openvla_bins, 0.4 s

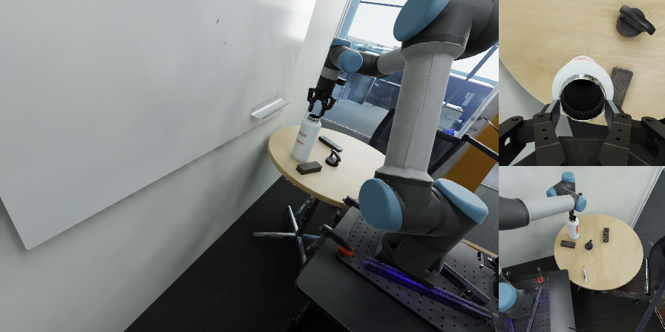R 306 -252 1133, -20 81 56, 66 53 -53, 50. Camera 625, 20 -80 -56

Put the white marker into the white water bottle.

139 126 119 128 128 128 150
